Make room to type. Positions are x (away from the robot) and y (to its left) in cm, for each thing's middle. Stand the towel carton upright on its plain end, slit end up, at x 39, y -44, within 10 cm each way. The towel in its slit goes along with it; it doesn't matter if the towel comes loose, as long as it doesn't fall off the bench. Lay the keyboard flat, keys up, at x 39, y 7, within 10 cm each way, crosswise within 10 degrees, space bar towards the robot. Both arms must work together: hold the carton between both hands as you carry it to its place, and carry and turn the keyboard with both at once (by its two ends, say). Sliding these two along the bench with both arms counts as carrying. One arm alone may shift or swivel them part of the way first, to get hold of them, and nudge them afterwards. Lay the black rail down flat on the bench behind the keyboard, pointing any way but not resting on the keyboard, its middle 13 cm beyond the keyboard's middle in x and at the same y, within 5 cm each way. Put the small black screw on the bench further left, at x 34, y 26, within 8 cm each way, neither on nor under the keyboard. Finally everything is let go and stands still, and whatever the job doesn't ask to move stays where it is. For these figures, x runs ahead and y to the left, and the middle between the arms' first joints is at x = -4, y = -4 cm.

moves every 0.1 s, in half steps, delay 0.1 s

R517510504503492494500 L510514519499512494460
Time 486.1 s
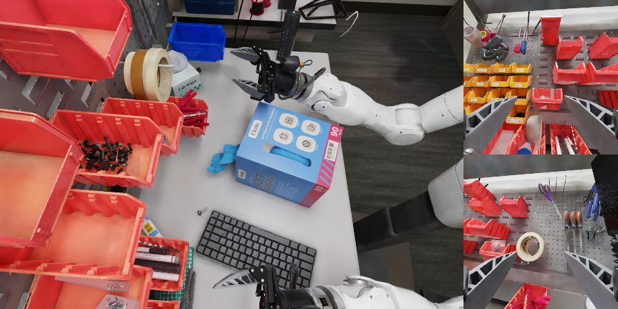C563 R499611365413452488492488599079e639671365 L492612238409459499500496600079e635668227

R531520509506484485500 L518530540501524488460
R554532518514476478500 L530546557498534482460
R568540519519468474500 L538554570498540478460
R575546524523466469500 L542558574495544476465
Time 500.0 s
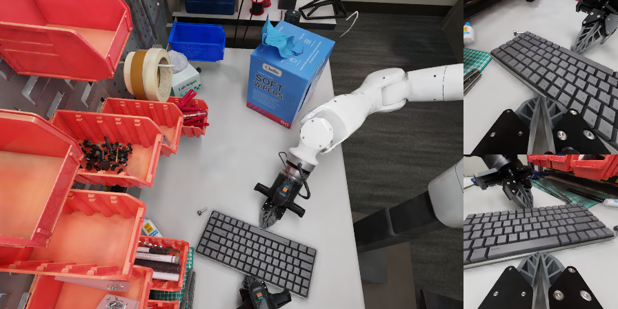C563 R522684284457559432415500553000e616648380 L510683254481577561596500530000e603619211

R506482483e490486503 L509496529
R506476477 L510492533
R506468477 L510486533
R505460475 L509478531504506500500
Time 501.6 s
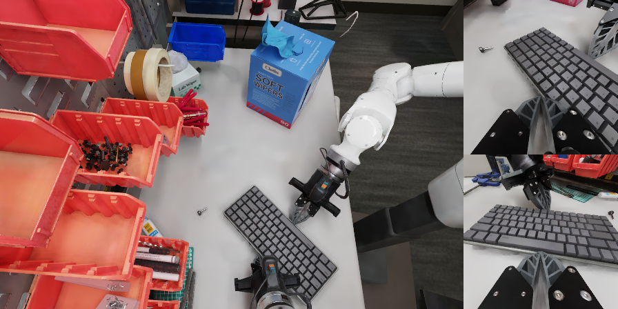C563 R544680287450561438422500563000e628653390 L519681266496579561600501505000e600614213

R538490502498508502500 L544496554500524496500
R536488502496508504500e520498520 L544496552500522496500
R534486500496508504500e515490527 L546496551500522496500
R533488505500508504500 L548498551500522496500
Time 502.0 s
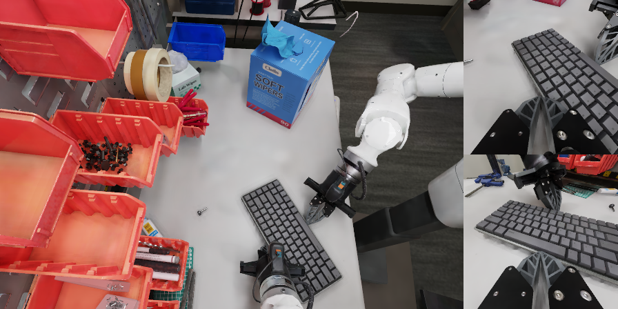C563 R554680287448561440425501566000e634656392 L524680273504580560600501493000e599614215

R530488503498508504500 L550496551500520496500e496482502
R529490505498508504500e518500514 L552498551500518496500e498480500
R523490508498510504500e510492519 L553500547498516496500
R519490510501510506500 L553502543498514496500
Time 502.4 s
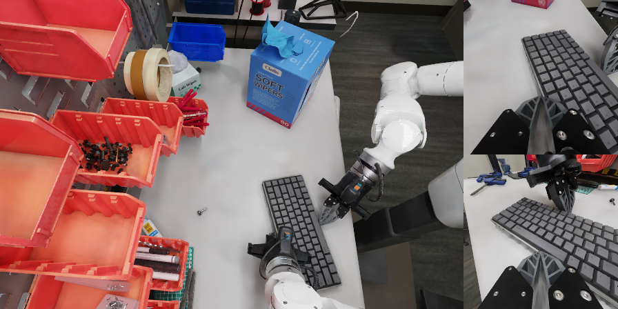C563 R563681287446561442428501569000e638657394 L530680281509581558599501484000e599611215

R519488508499510506500 L555500544498514496500
R519488508498510504500 L557502542498514496500
R511490509498510504500e496484515 L550504535498514496500
R503492510501510506500e486474520 L545508527498512496500e498488500
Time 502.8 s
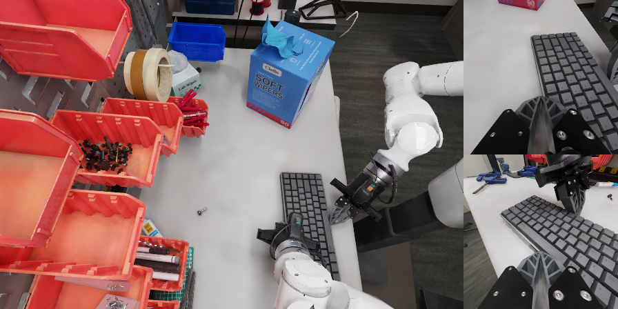C563 R570681286444561444431502572000e641658396 L537680288512582556598501478000e599610214

R489498513503508508500 L532514519498508496500e498488502
R483502510501504506500 L525518509499506494500
R481502512501504506500e492480515 L516514502499504494500
R485502514501506506500e490478515 L514510501499504494500
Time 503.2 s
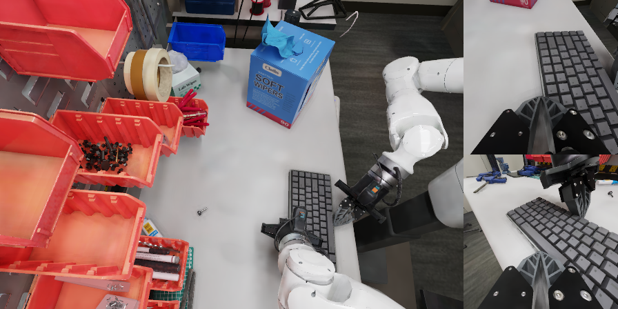C563 R572683286443560445432502573000e640655398 L539682290513583555597501476000e599609214

R491504511503506506500 L510506501500504496500
R495504509504504504500 L508506499
R495502509 L508506497
R501500506 L502504498e493488509
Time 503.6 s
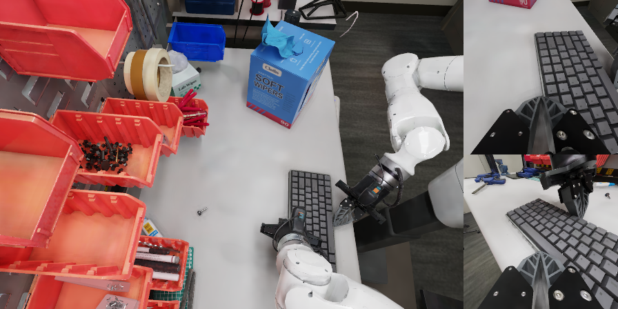C563 R572683286441559445433501574000e638653399 L539682290514583555597500474000e599609215

R507498505e493488507 L496502498e491486513
R510496503e491484509 L492500497
R512496499 L488498499
R508498497 L492498499
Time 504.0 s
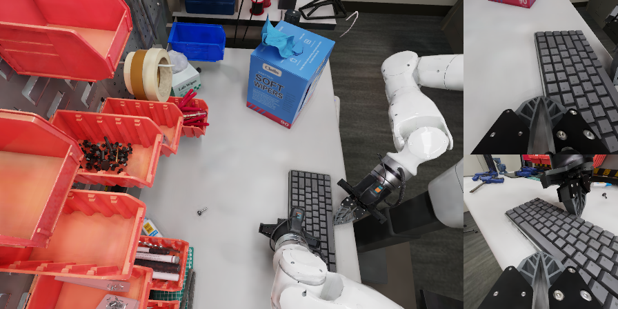C563 R573682287440560447434499575000e637652400 L538682290516583554596499474000e597608216

R504498498
hold
hold
R504474500498500500500 L496488500
R504446500496502498500 L490478501
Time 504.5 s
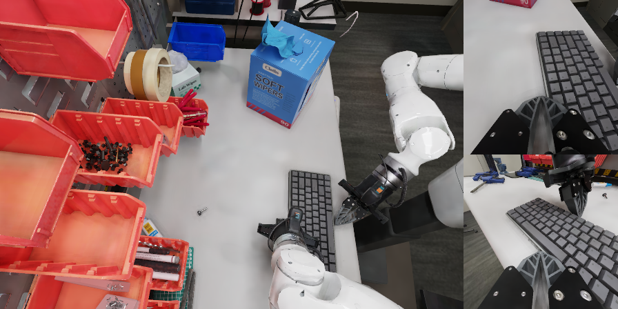C563 R574682287440560447434500575000e637652400 L537682289516583554596499474000e597607217

R477422507485516492500 L481468506500496502500
R453414513474526485500 L473462507500494504500
R434422523468534481500e479492490 L465468510501488510500
R425436530463540478500e481492494 L459478512501482514500
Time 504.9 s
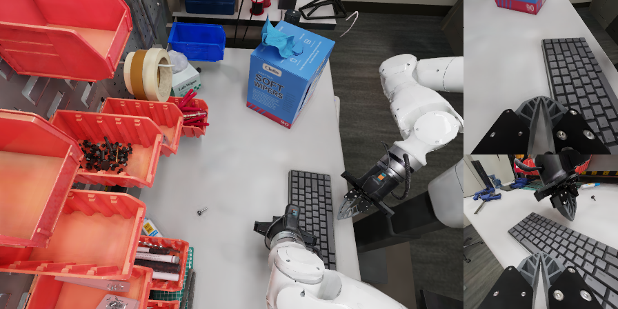C563 R569668288439559447444516582000e634652397 L533676290512583555597501477000e596605218

R424446546461540478500 L459490516500476518500
R431452556461538478500 L460496518496472521500e516488476
R446462582464536480540 L464500520494474519500e512490483
R461468603466532483540 L464504518494474519500
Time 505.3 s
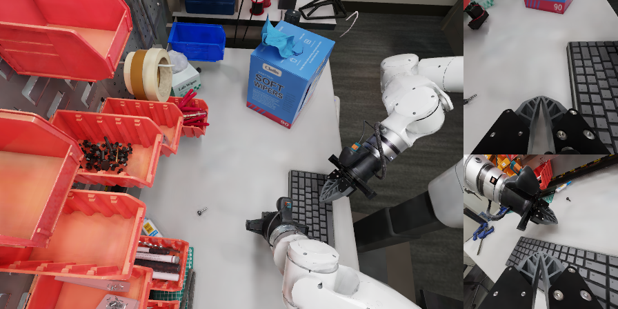C563 R556658297434555448472546584005e635650400 L524674293491584554599513496000e599604214

R485478624475526491540 L460508518494472519540
R504484632481518496540 L460510518494472517540
R520492629488512501536 L458508521496472515538
R525496622494510503522 L456506521497472514518
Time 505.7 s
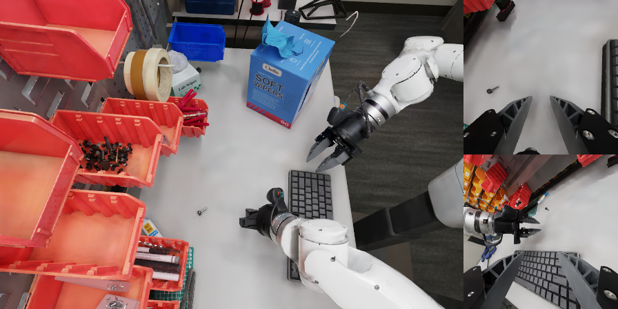C563 R554653321430550449488562578064e653642413 L514675295469584545595526516036e599605214

R530504597498506502507e612368554 L454506519499472514506
R527506582502504504500e597430520 L452506519503472514500
R532510579502502504500 L449504515507472513500
R536506595503504506500 L451504511511474513500
